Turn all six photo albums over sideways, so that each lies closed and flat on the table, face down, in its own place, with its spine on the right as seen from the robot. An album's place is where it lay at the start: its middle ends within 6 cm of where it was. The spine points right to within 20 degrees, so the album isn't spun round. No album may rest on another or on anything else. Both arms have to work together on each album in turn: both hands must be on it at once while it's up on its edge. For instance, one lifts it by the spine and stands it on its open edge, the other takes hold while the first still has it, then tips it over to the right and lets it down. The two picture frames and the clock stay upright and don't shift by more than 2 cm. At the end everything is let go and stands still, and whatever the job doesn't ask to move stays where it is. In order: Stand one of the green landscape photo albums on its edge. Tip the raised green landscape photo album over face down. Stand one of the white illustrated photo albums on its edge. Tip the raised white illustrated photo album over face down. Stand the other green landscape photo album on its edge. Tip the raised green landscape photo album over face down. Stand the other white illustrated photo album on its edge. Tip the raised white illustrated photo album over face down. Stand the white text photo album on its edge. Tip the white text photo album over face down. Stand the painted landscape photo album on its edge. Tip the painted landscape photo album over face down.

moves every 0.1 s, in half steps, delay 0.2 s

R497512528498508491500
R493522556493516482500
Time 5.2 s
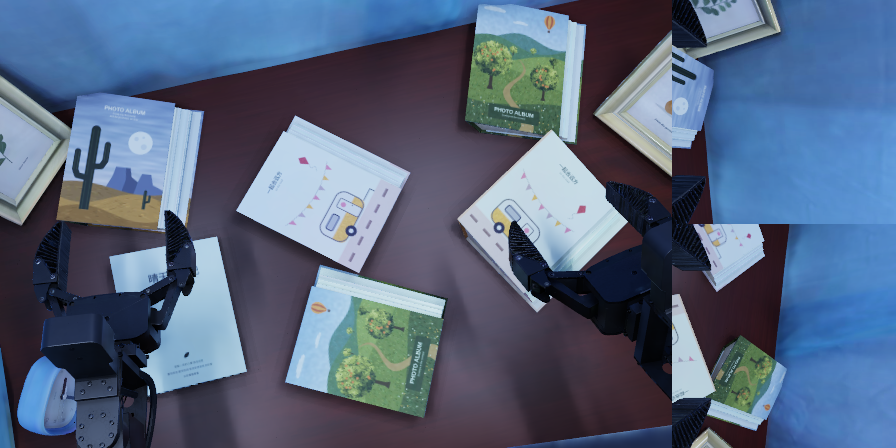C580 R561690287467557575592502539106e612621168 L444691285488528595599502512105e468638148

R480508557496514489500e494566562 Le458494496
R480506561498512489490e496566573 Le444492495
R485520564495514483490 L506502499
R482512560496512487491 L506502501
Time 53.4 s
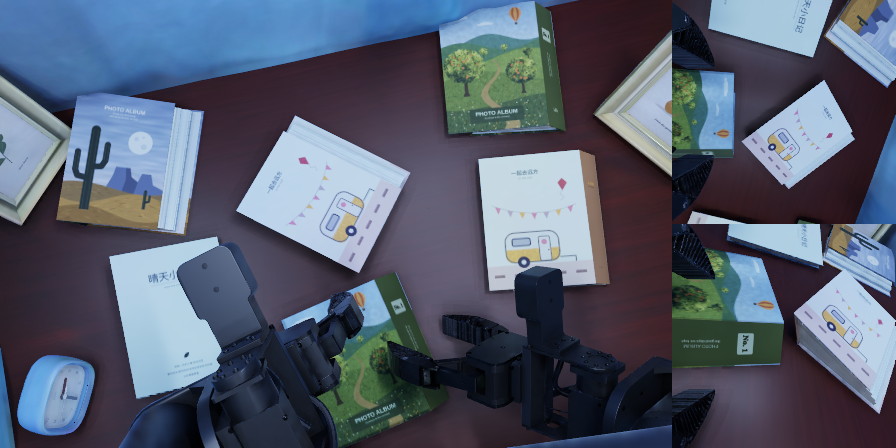C580 R527731251436571530576554535095e621633190 L495694255507593535588478542077e450643162

R492510498514500470500 L486514540517476497495
R492510498514498472500 L494518531519470496494
R494510501516498471500 L495522527519468496500
R496476499509498484500 L503524525518470493494
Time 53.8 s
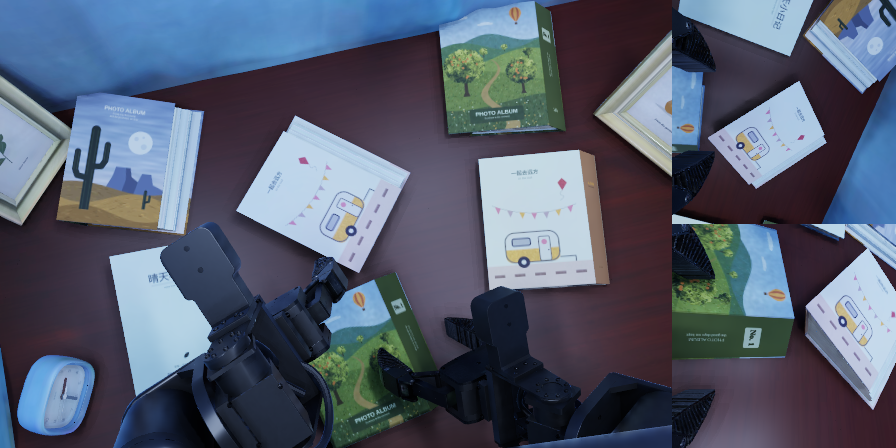C580 R527734251456581539587528540095e616634187 L491697265501589546581472551070e454644162

R501446496 L504526523518470493500
R503456505 L506516511509482496500
R501454504 L509518506507486495500e502500498
R502440498 L503518517515480497500e506500501
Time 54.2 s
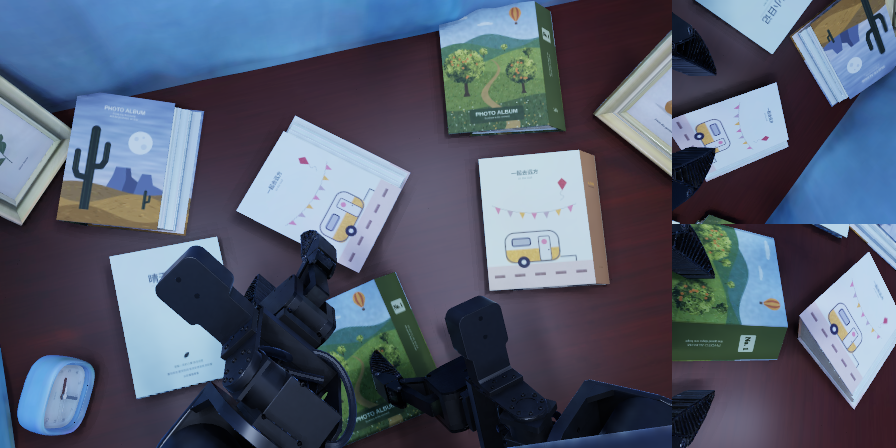C580 R526728251462582542589520541096e615634185 L491700270495583556570463561065e462643156

R500434502 L507520516513482498500
R513464527491500502500 L514522511511482496493
R526490554483500505500 L512524511513480496493
R537496581487502504500 L513526505511480496495e514506511
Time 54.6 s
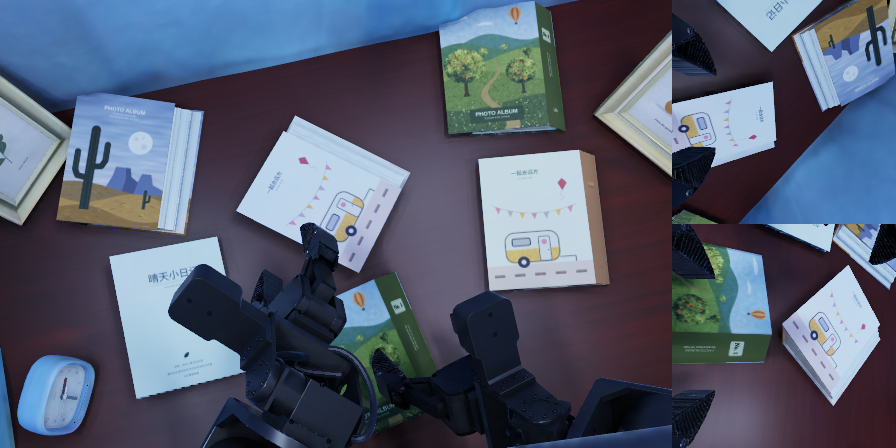C580 R527718250461584537588523541095e617633186 L491703275487576563559454567063e466643156

R535494582487502504500e484532542 L516526503513480496500e509510518
R531496578485502505500e478536547 L519524508515482497500
R532496576487504504500 L522524504511484496500
R524498554494502501500 L512516500507488497500e504510519
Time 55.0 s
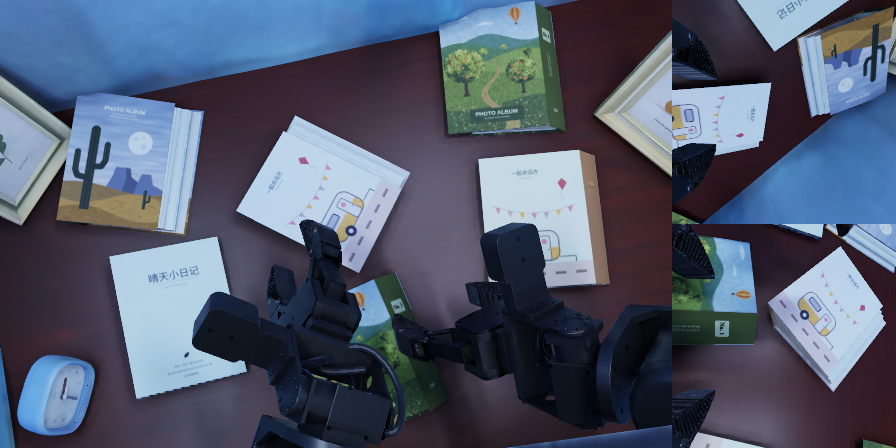C580 R533718263457587526587532537095e616638193 L493708276479570568547446570058e471644158

R518498542494502501500 L509514496504490499500e492512521
R514500533491500502500 L510508502508492500500
R516500542493500503500 L514508501506492499500
R514500533493500503500 L508510500504494499500e496510522
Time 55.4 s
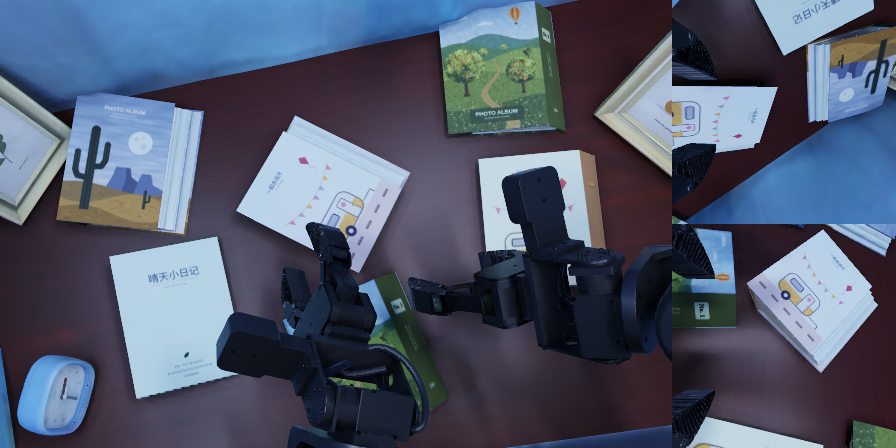C580 R537717272456587521587536534095e613642201 L495710276474567570540442571058e474646161

R513500527 L506508499504494499500e481512525
R510498520498502500500 L505504503
R507498516496500501500e513500527 L510504502504498499500
R507500518e516498532 L504504501504496499500
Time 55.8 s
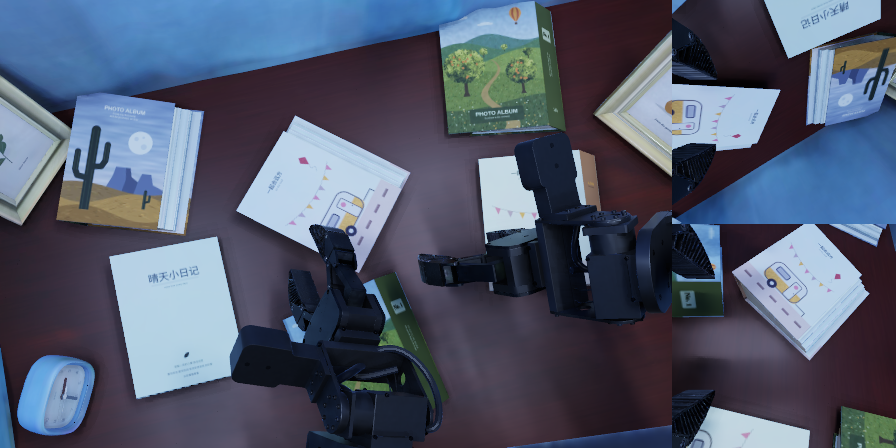C580 R538718276455588518587538532095e613643206 L496712276471565570537440571058e475647163

R513504519498500498500 L504506499502496498500e487510526
R506500511496500499500 L504504499502496500500e478514530
R504500511 L505500505
R502500509e508496510 L505500505
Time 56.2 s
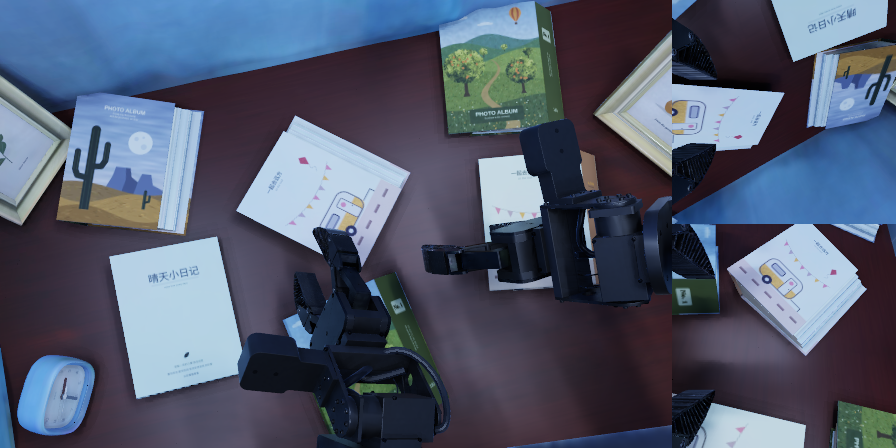C580 R540718278454588515587540530095e614644210 L497713275469564571534438571058e475648166

Re511496506 L500500502
hold
hold
hold
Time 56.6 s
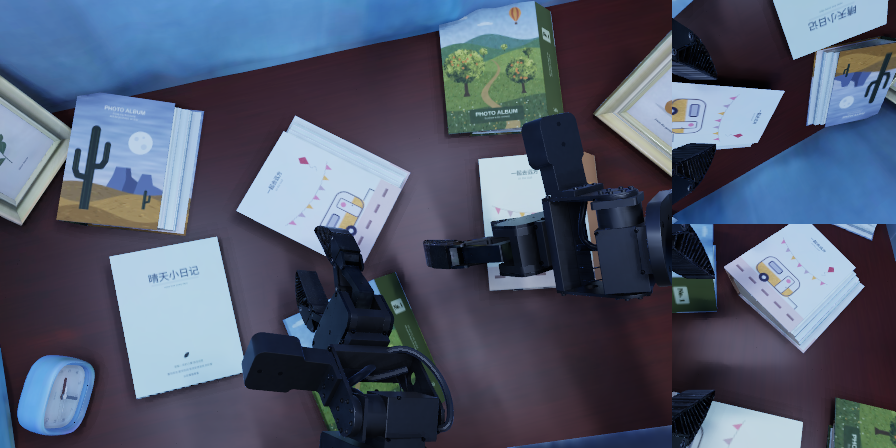C580 R540718279454588515587540530095e615643212 L497713276469564571534438571058e474649168

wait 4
L504528509
L507556518
L505556517500502500500
L503552527e504514552
Re513494507 L504554540e509514567
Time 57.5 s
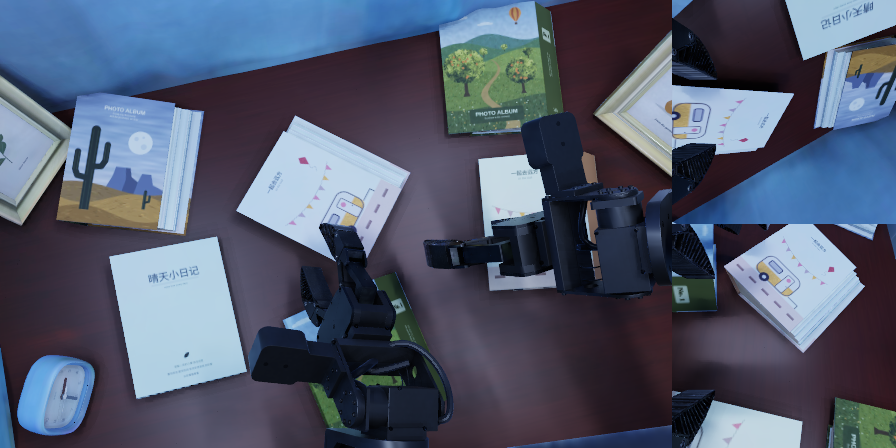C580 R540718279454588515587540530095e615643212 L499721278471563572535437570058e477650173

Re515494507 L508528534
L506518524
L504526519
L500518508500500500460e496504532
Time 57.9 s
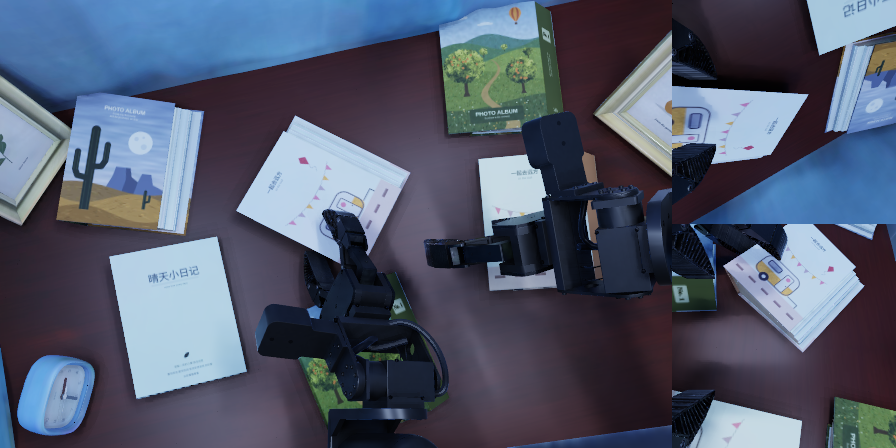C580 R540718280455588515587540530095e616643213 L499728284470563572535437570058e478652181

L498508491498500502460e482504519
L501502494500502502460
L503504496498500500467
L504476501489500504467
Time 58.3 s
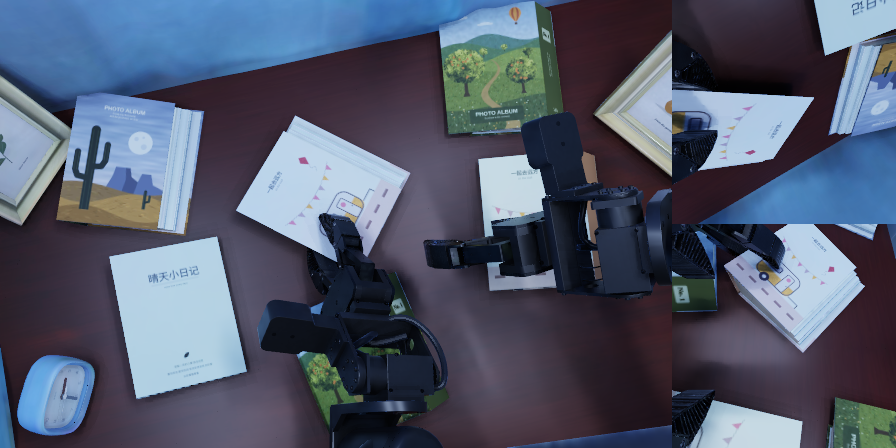C580 R540718279454588515587540530095e617643213 L499730285470563572535437569033e477652185

L507446505480500508467
L508444512486502507490
L509440524486504507469
L511438529480504510471e469502553
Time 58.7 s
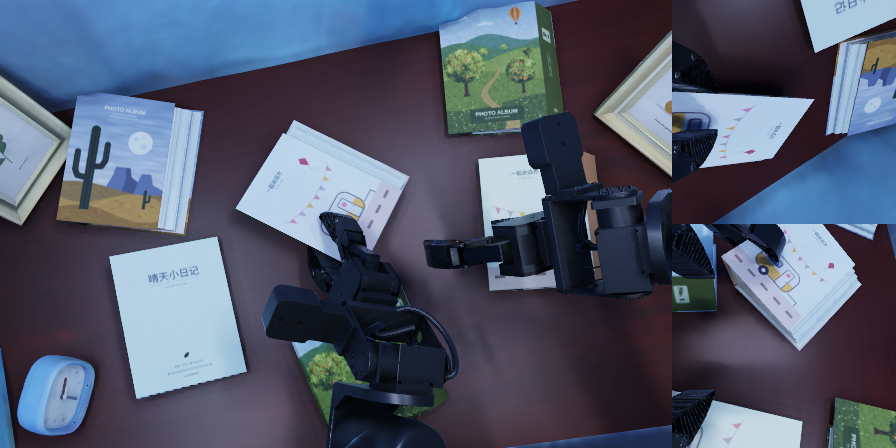C580 R540718279454588515587540530095e617643213 L500725285467568565537446575031e474653187

L508444532488504508471e476502550
L494448529490514510472
L480454517479522512475
L466452518481526513475
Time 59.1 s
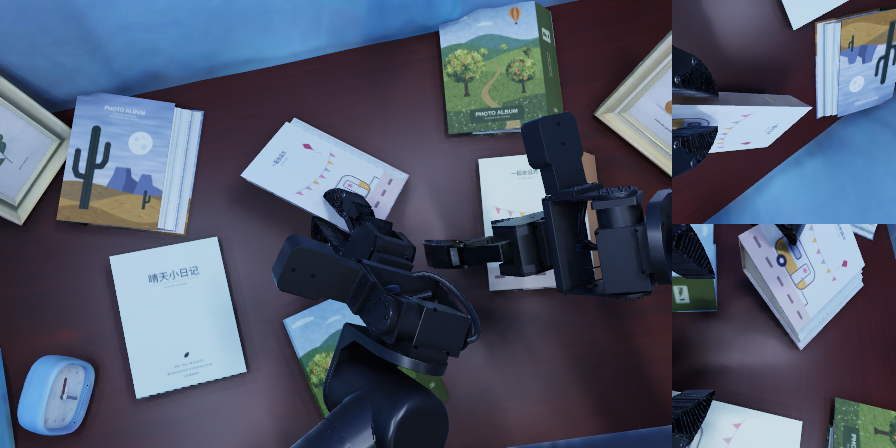C580 R540718279454588515587540530095e617643213 L501714288465575556545461580026e466653195

L460456515487528512475
R483488505498500502500 L458468504487530514490e431486499
R465478511493500503500e480514531 L459474500487532514490e438484492
R446472524493500505500e466520548 L462480498489528512490
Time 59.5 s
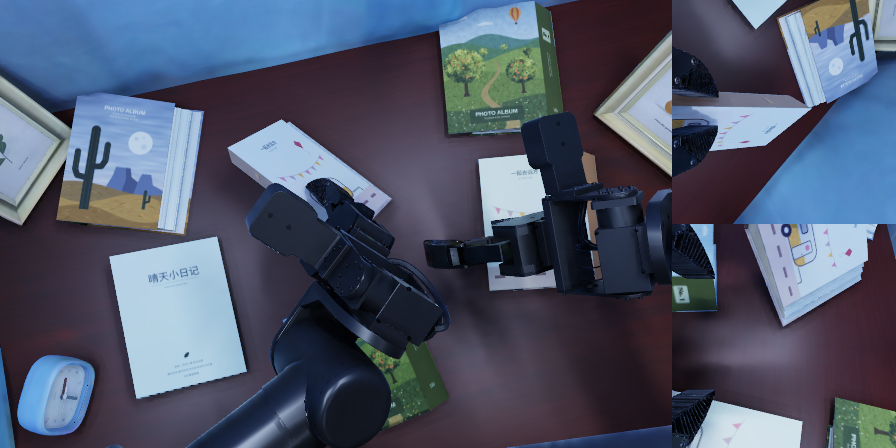C580 R540717279455588514587540530095e616643214 L494708290468579553562475575025e454651198

R441472531491500504500 L464482499492524511490
R446476524491500504500 L473482501495518507490
R446478528493500503500 L473484501496520509490
R439480529491500504500e473504564 L474484497493524513490e467486493
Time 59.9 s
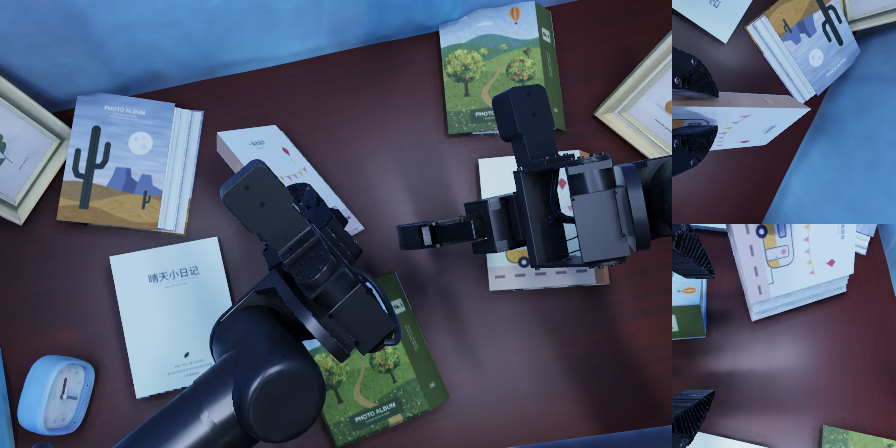C580 R529712284452588508586544527095e609647223 L486705288472581552578487562025e441647198

R442480525493500505500e486498560 L478486500496520511490e477490491
R452488525494498501500 L480486498496518509490
R438484522489498502500 L479490492494522511490
R443484521491500504500 L482488498496518509490
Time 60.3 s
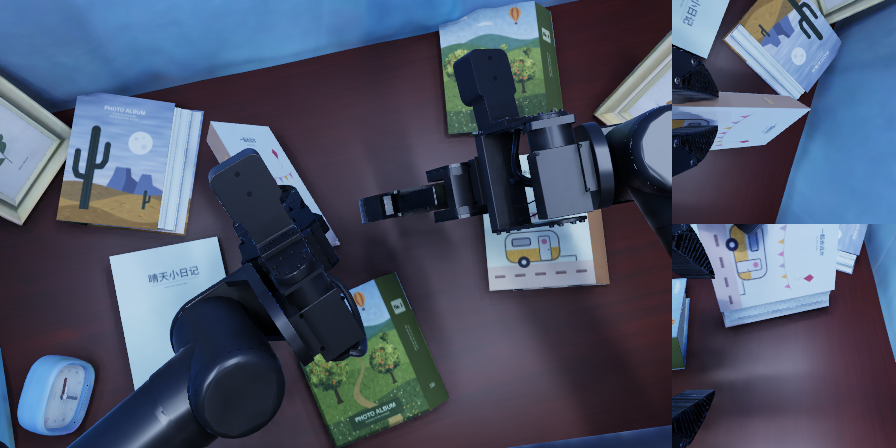C580 R519708289451587503585547524095e602648234 L482703286474581552587497549025e434644198

R441484519493500505500e470494547 L486488499498520512490
R435486518491500502500e469492551 L489488494497524516490
R444488515493500503500 L491490496498520512490e488492498
R441488511491500502500 L495494497497518514490e498498500
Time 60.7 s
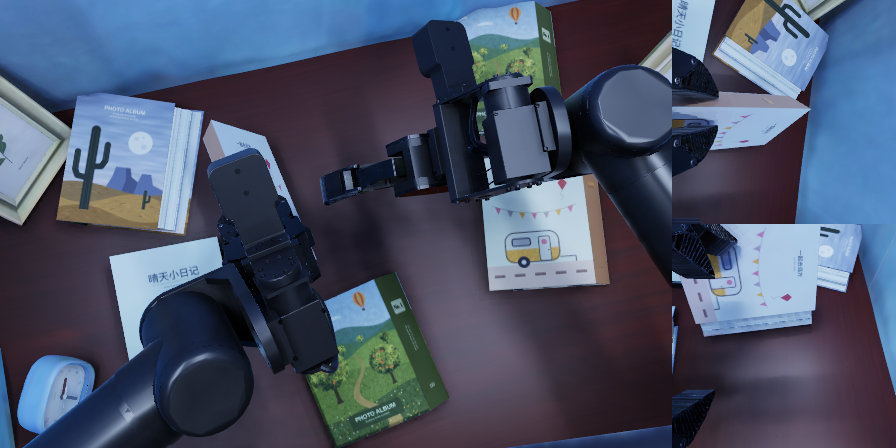C580 R508706292449586498584550520095e595648242 L479702285474581552593505537025e429641199

R440488506489500502500 L495498495497516516490
R439486508493500505500e471486541 L499498496497516514490
R466492506e496486532 L500496502498510508490
R477496502498498500500 L504498503498504508490
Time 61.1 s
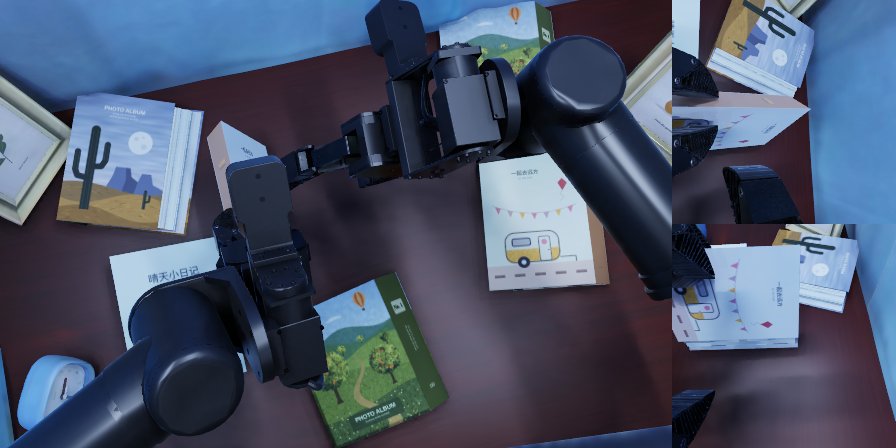C580 R494703294447584492583554516095e588646250 L478702283473580554596517522025e428640200

R474496499496498501500 L507498504500504510490
R469492500 L509500504500506510490e526516501
R475494501496500501500e496488522 L507500504498504508490e525516499
R478494500e503488525 L504500501499500506490
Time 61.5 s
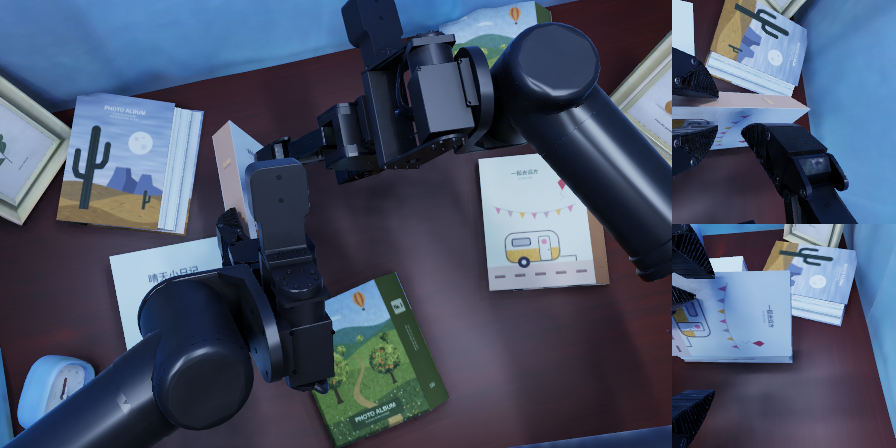C580 R490702295447584490583554516095e586644254 L479702284470579554595524518025e430640202

R487500502 L504500501499502506490
R486498499498500502500 L504500501499502506490
R484496499 L506500501499502506490
R482494498 L506502501499504506490e522512492
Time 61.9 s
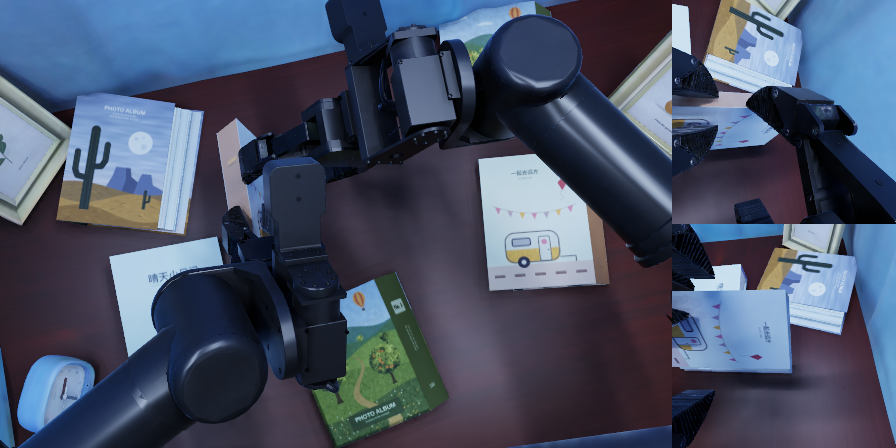C580 R487702295446584489583555514095e585643257 L480702284468578554595527517024e433643202

R486496497e503490515 Le518512489
R494498499e507490516
hold
hold
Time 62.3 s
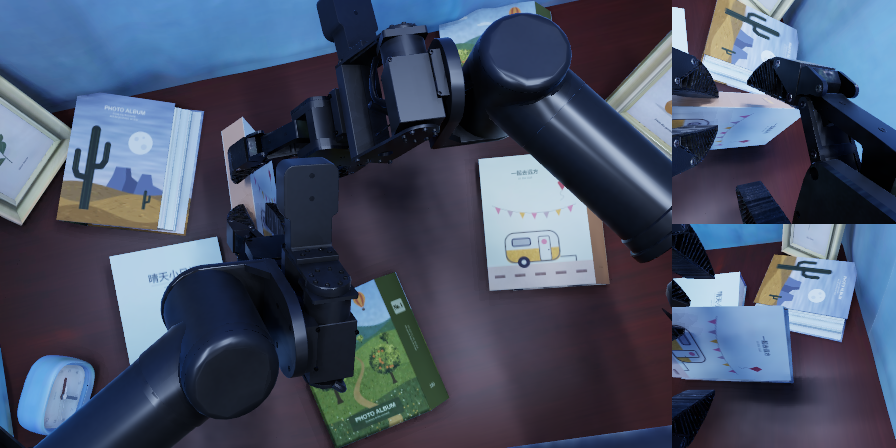C580 R485701295446583488582555513095e584642258 L480702284467577554594530515024e435644201

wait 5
R482526496 L500502500
R467550491 L500504500
R468552487 L500504500
R467550489e472490517 Le515508487
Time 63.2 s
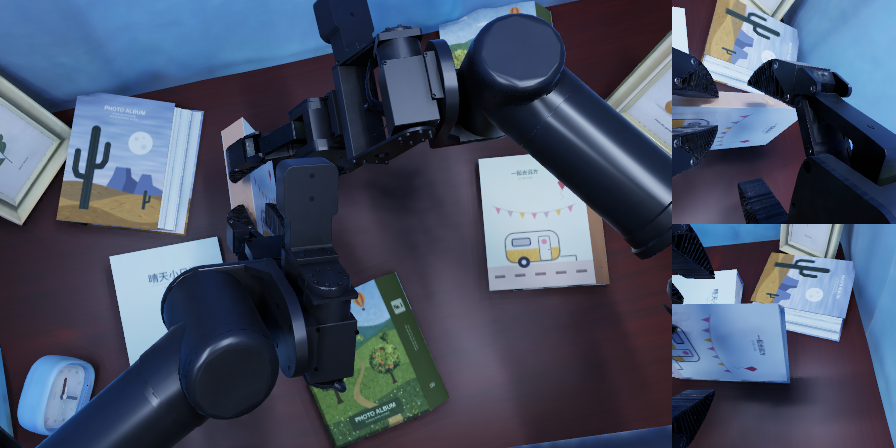C580 R482706295445583489582556514095e583641260 L480702284467577554594530515024e436644201

R463556491e467486520 Le518510483
R471554490
R485528491498498498464
R496508499498498498464
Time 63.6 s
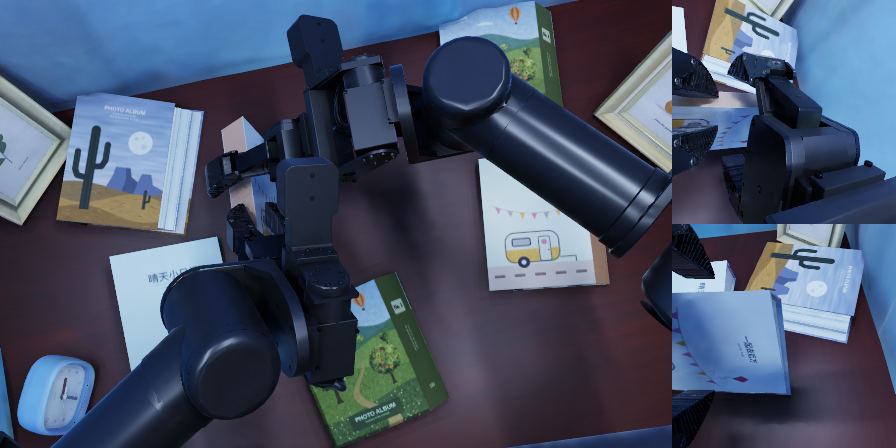C580 R475716293445583488582556514095e578640262 L480702285466577554594530516024e437645199

R500500502500500500470
R496498497500500502487 L502502498
R500500500500500500493 L500500500
R500500500500500500494
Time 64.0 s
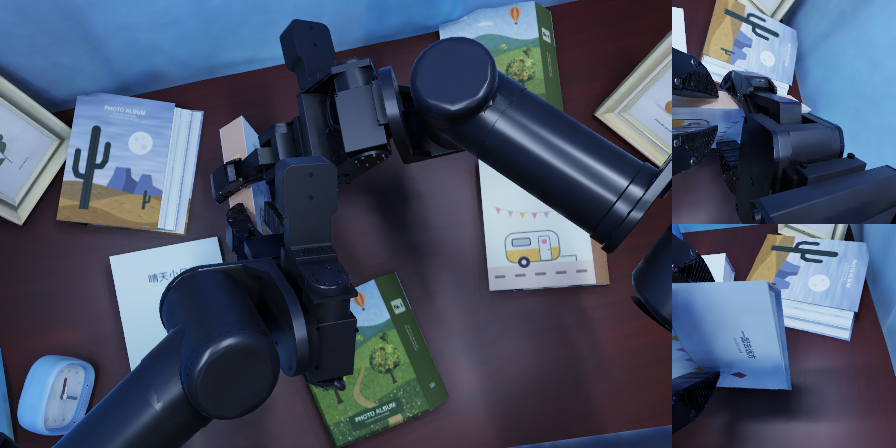C580 R475716293446583488582555514067e576640262 L480702285466577554594530516024e438645199

R500500500500500500494
R498502498500500500504
hold
L496500499498500508532
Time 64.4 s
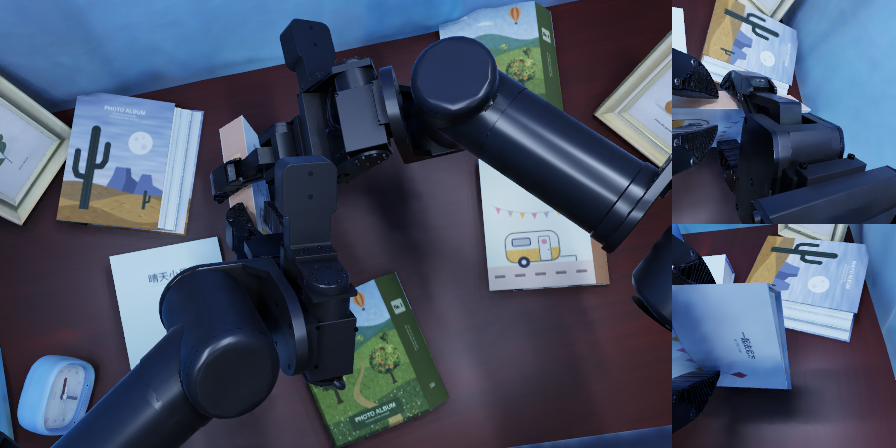C580 R475716293446583488582555514066e576639263 L480702285466577554594530516024e439646199

R500502500498500502500 L492498498497500514532
L505476483500500510528
L519454467502496502511
R528494503499502504490 L524452462e616524419
R556484507498502510490e573496504 L519454465e598510438
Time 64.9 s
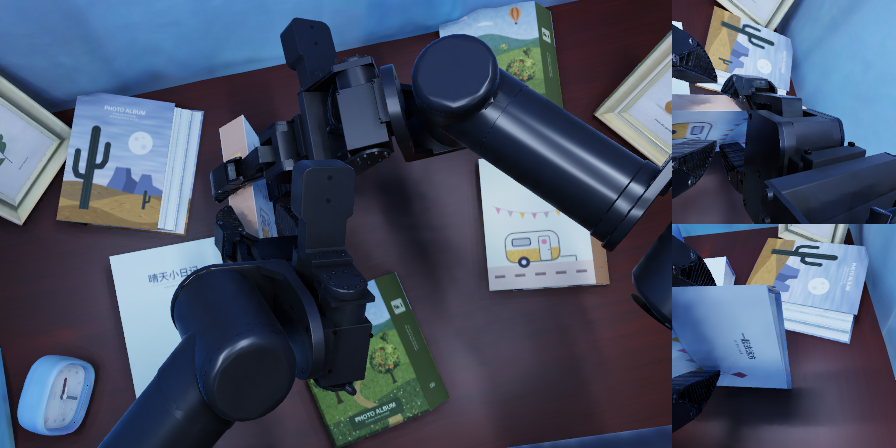C580 R475716293445583487582556514065e577639263 L481699283462575554592537514053e448649193

R561486510498500510480e574492507 L513464474
R565502511500498508470 L493480482
R564504507500498512475 L474490487
R556510507498500508485 L473494491e508496479
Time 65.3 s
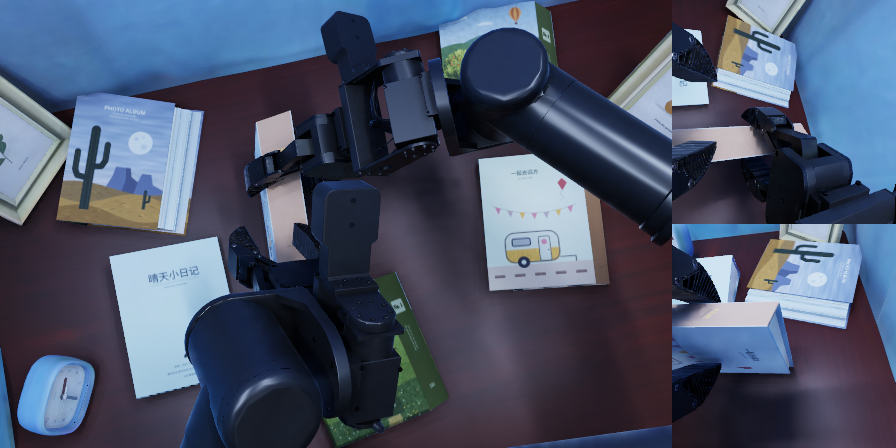C580 R485713295439578486577563513043e588638263 L485691276463576553592535515054e465652181

R551510512498492508480 L466494487499498496500e503494472
R554512515498482512481 L453496478498498491500
R546522527498476510482 L437498479496496487494
R521528527496470507482 L439502478496496479494
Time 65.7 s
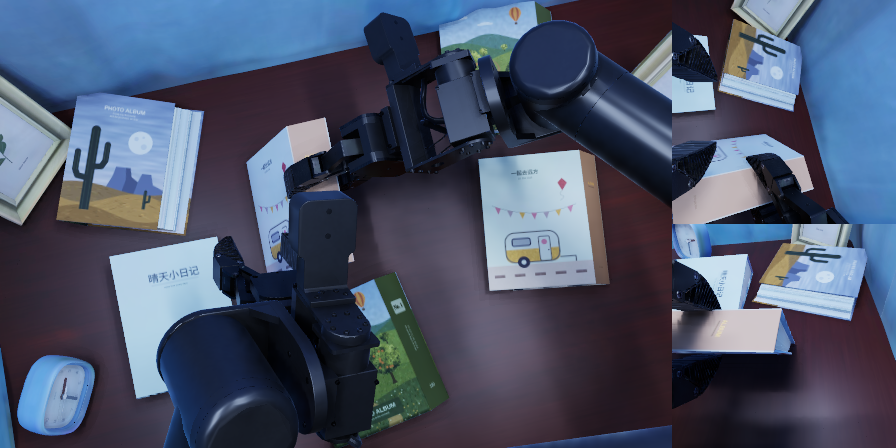C580 R496716296434572480570569517037e592635266 L479691273466578553594532514054e462651176

R505518515497480504517 L436506481496496479489
R504508509500494498517 L434510481496496481492
R507512504500500498531 L436514483494496478488
R508518502500500500523 L436518485494494478491e417466477
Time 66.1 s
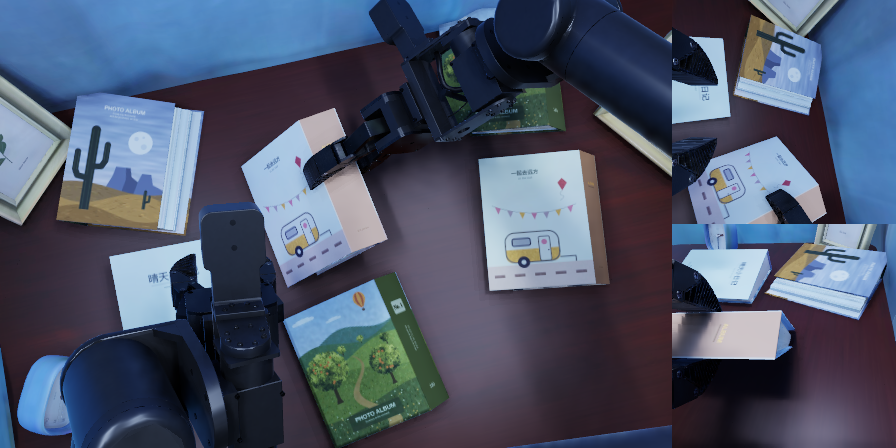C580 R499719299434569471564572525042e585629275 L471693269478584549598518513046e454648171

R504524501500500500531 L435524487496494481487e411458478
R500528500500500500522 L437528488494496480491
R504532503500500500523 L442530486494498478488
R511538504500500498514 L439530490494496480491
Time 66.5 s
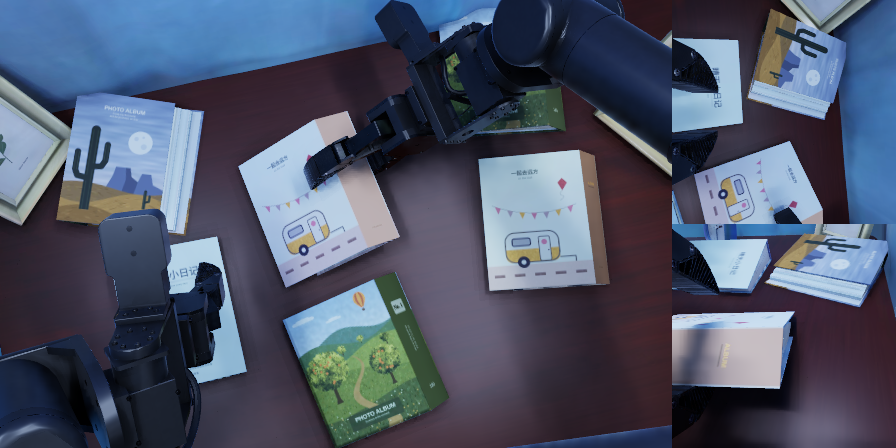C580 R500724299434569471564572525076e583629275 L462697265494589546599500513033e440641166

R525524509501500496508 L439532488494496480487
R534508513 L443532491494496478491e454468495
R541502520504500493500 L441532490494496480488
R545506519507500485500 L442532493494498480492
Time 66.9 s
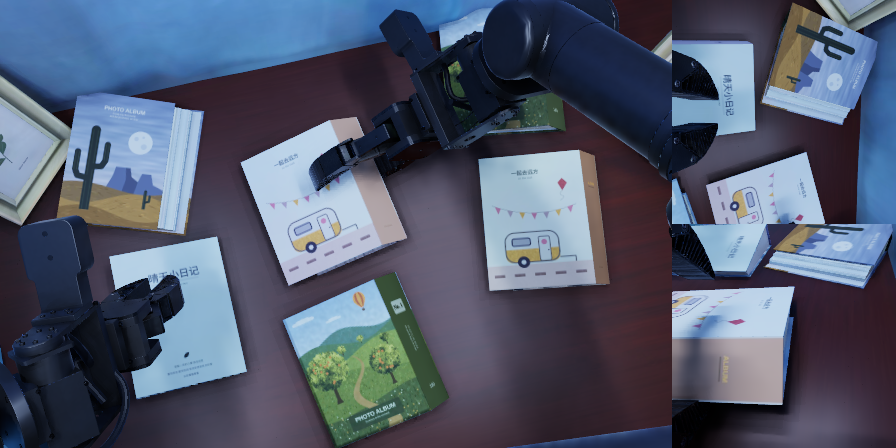C580 R504729301434570471565572525095e580629275 L451704262513590541597480514017e430634164

R522506511508500479500 L442532493494498478492
R506512501509500473500 L440530494494496478495
R495512495512500472500 L438528496494496480492
R491510494512498472500 L438528496494498480495
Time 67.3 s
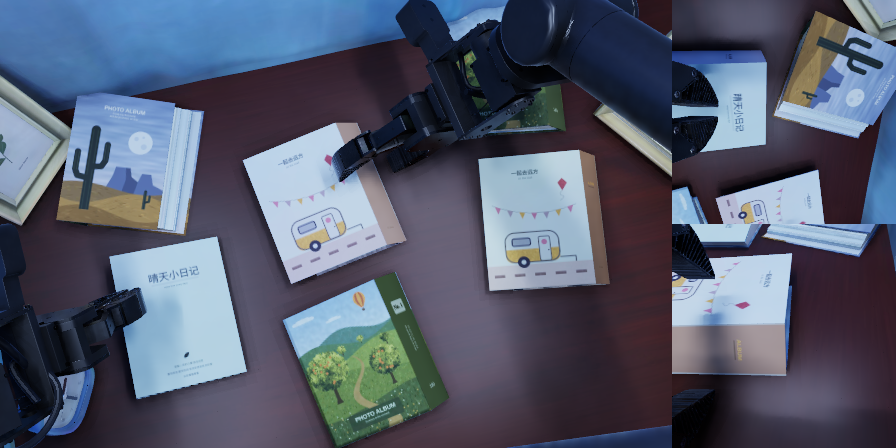C580 R511732304447582476576558529095e583629275 L443711260530588536591463516005e422629166

R493512495510498471500 L440526494494498480500
R495512497512500470500 L440524492494498480500
R496512497512500470500 L444520495496498481500
R495514495510500471500 L446518495495498485500
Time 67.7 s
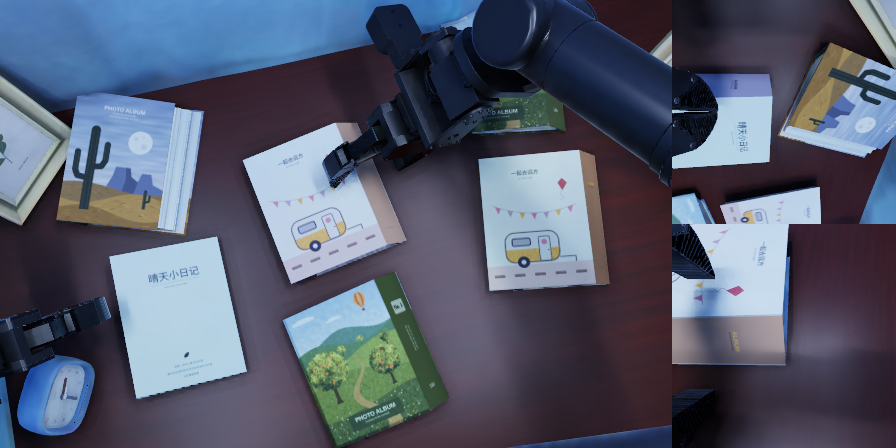C580 R512735305469594485588534534095e580631274 L432716257545583533583448519000e415624171

R495478497505500485500 L465512499497498493500
R500500500500500500500 L500500500
R500500500500500500500 L500500500500500500500
R518498504502502492500 L494502499
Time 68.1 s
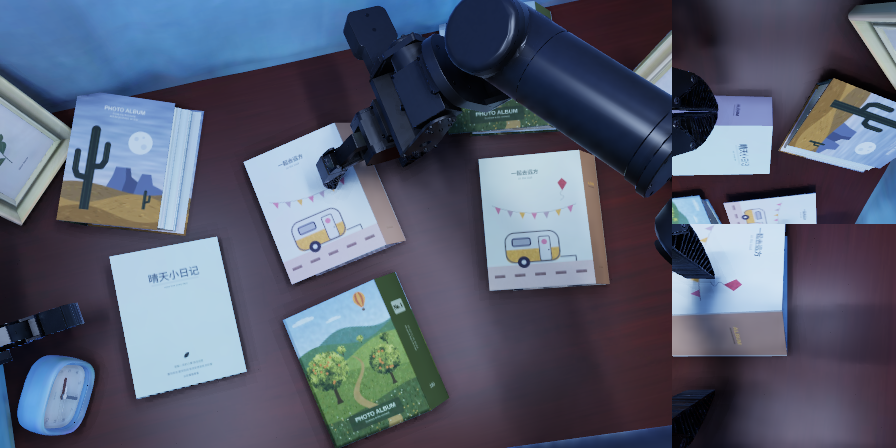C580 R511735304479597488590524535096e578632272 L426718256550581531579442521000e412622176

R500494502 L487502502
L495500505
L495500505
L495500503
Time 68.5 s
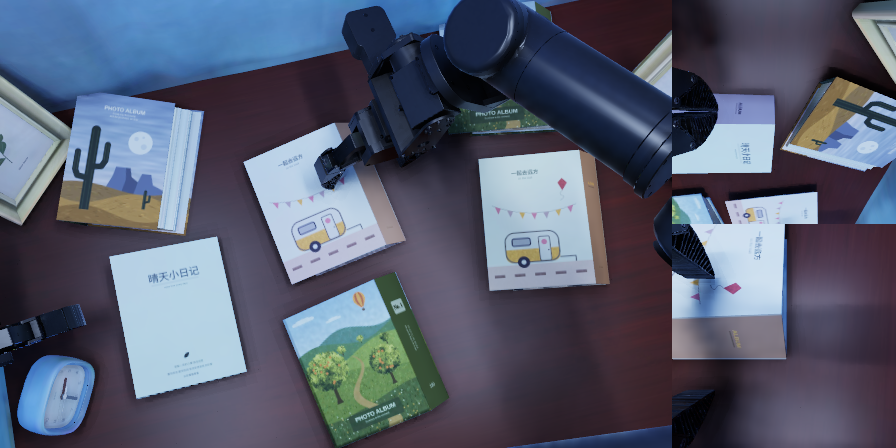C580 R512734305480597489591523535096e578632272 L427718256551580531579442521000e412622176

L496500501
L495500503
R501480496 L491500506
R499458496500498498500 L487500512501502504500
R496438497 L488500510
R496430501 L493500507
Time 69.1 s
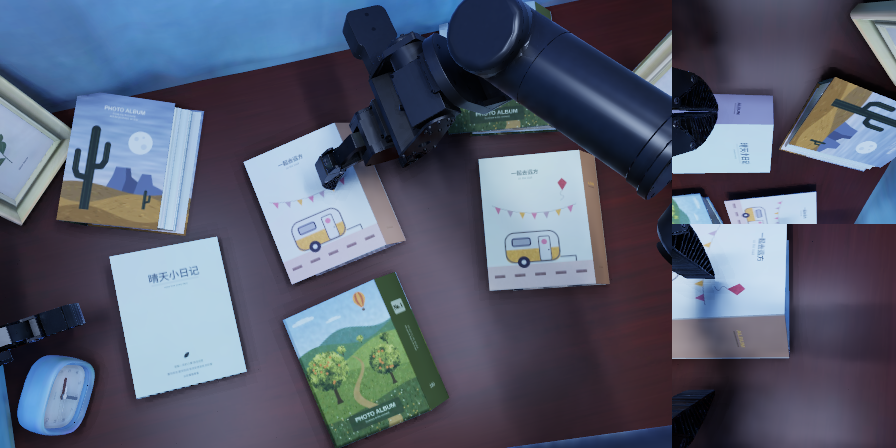C580 R513731304482598489591521535096e580632272 L426718257551580531579442521000e411622177

R500438502 L495500503
R478466479498502510490 L495500505
R458490455496504518490 L495500503
R459502449495504517492 L495500503
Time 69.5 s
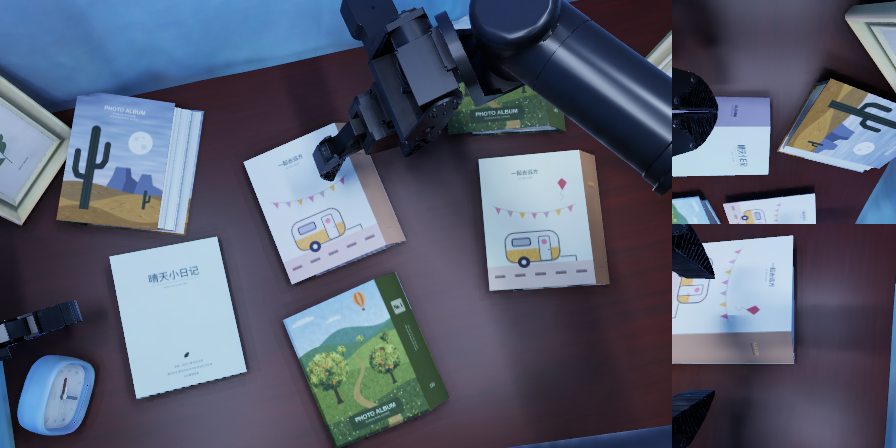C580 R510719303479597489591524535094e584634270 L426718257551581531579442520000e411622177

R459500451495504515468 L495500503
R455498450496504518471 L495500503
R459500451496504518478 L495500503
R461500449495504515463 L495500503
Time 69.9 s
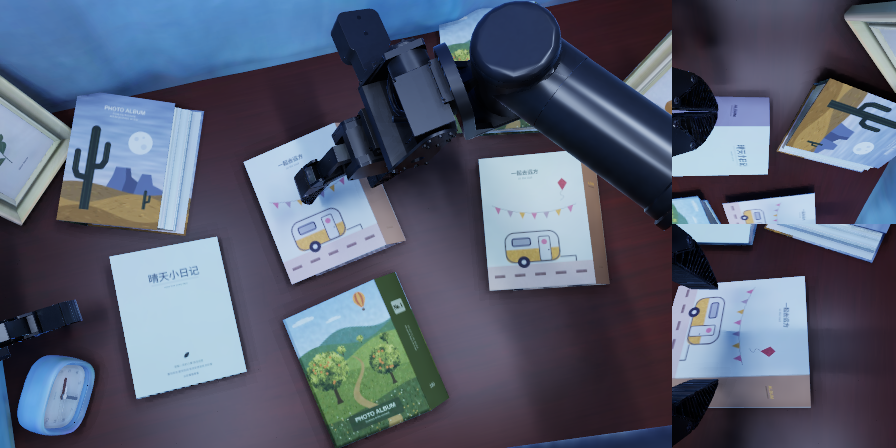C580 R502719294468594487589535531073e586638265 L426718257551581531579442520000e411622177

R455500448495504517469 L497500504
R458500453495504517478e511512476 L497500504
R457498451495504517464e511512476
R459498449497504516470
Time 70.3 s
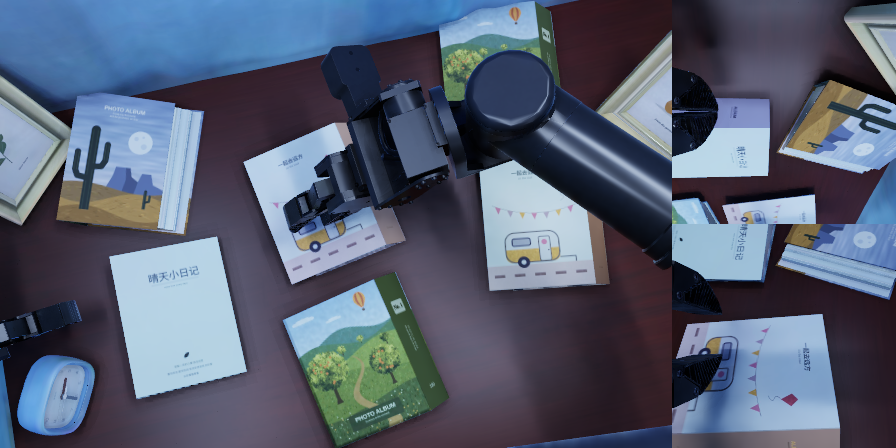C580 R492719284454588485584548526030e589642257 L425718257550581531580443520000e411622177

R461500449497502514480
R476500467496500509500
R479498473496502507500
R478498477498502508500
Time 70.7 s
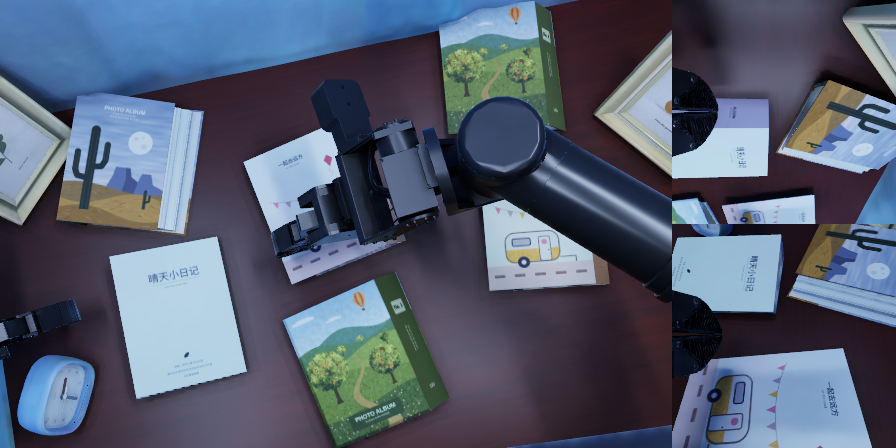C580 R486719276446583484580556523000e590644253 L425718257550581531580443520000e411622177

R477498473498500508500
R482498478498500508500
R483498480497502505500
R487500483497502504500
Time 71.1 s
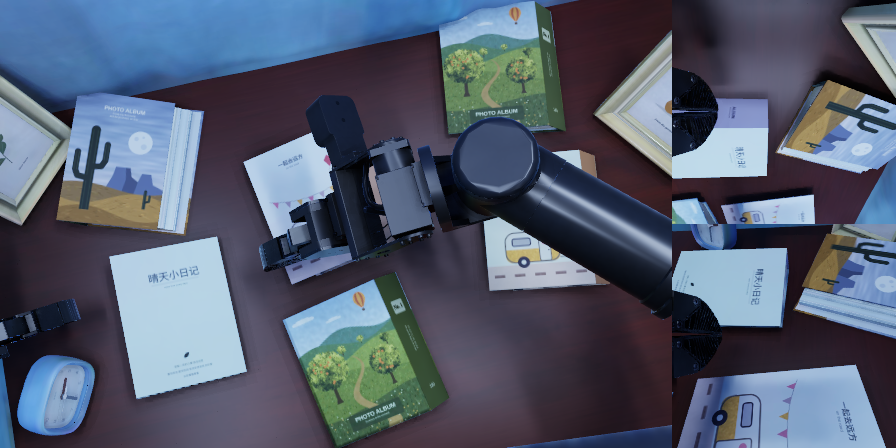C580 R482719272441579484576561521000e590646250 L425718258550581531580443520000e411622177

R487498485e505498505
R487498485499500504500e507496507
R490498488501498504500
R493498493
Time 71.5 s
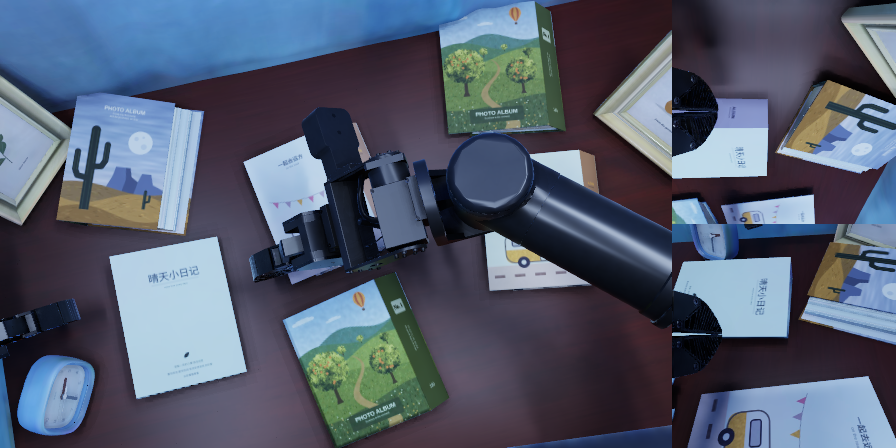C580 R479719269439577484575563519000e590646249 L425718258550581531580443520000e411622177

R499498496
hold
hold
hold
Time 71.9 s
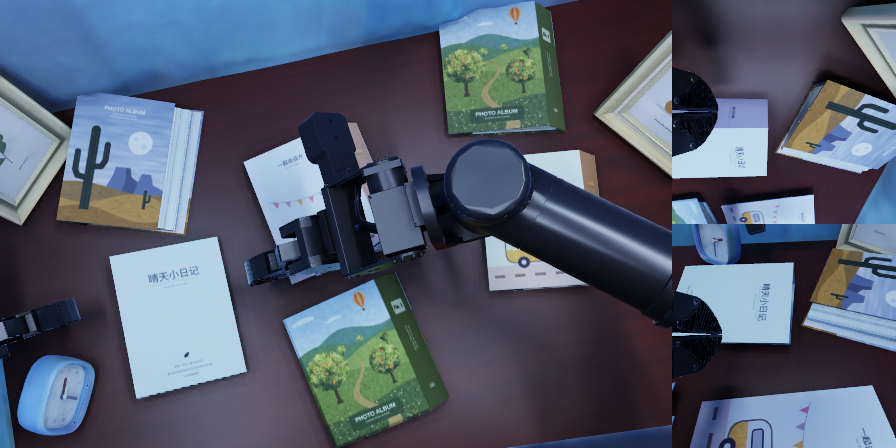C580 R478719268438577484574564519000e590646249 L425718258550581531580443520000e411622177

hold
R487528491 L503526496
R476554485500502500500 L507552495
R470564478 L514566491498502500500
R480538488 L509538496
R489532494 L510532500
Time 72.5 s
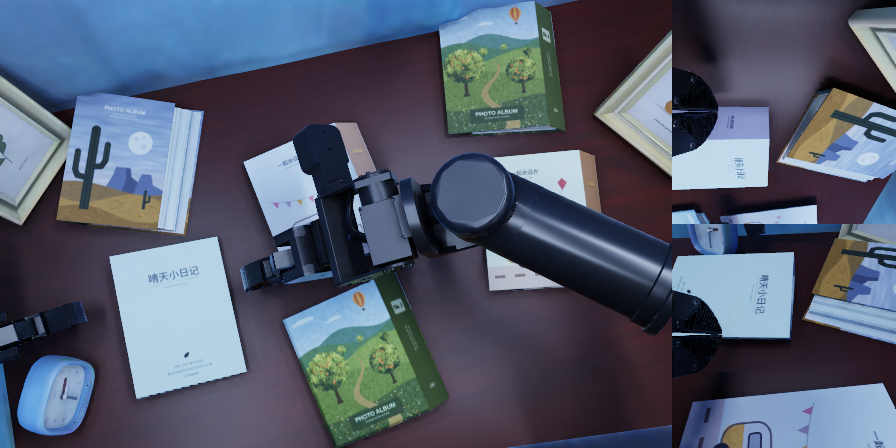C580 R475727266438577485574564519000e586647249 L426727257549581531580444519000e413625179

R485538503 L513544505
R488532498 L520538502
R490516498 L516518501
R484504499 L517504505
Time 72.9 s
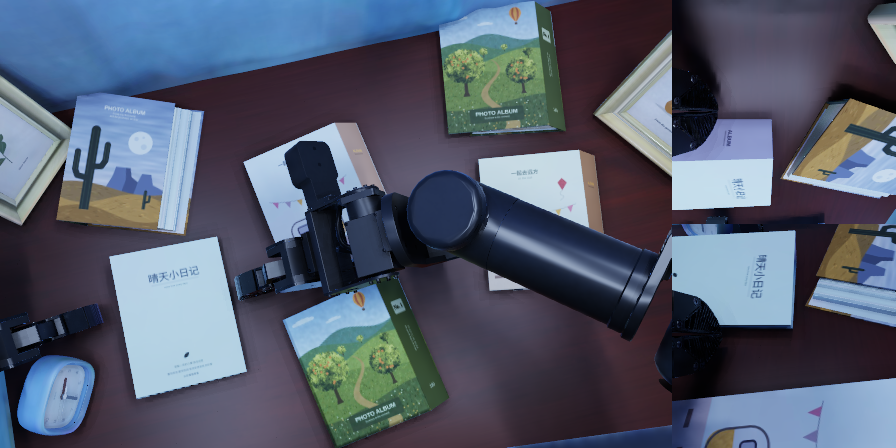C580 R473734265438577484575564519000e581647249 L429734257550581530580444519000e416629182

R476500497e487494516 L527502505
R482496498e493492517 L531500506
R494498501 L526500503
R496498501 L528470503499500504500
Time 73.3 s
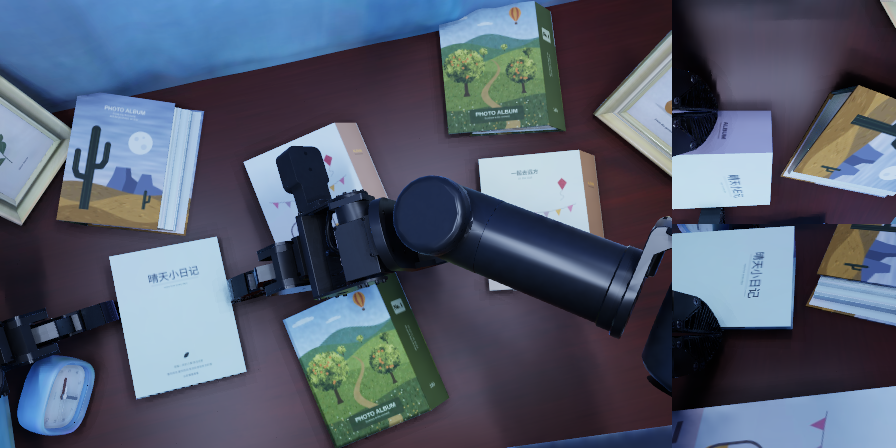C580 R470735264438577484575564519000e579646250 L432735259549582530581445519000e417630181

R496496499 L530442502498500510500
R494494499 L528448502
R490492498 L534450503499502504500
R486490497e502494513 L540442502496500509500
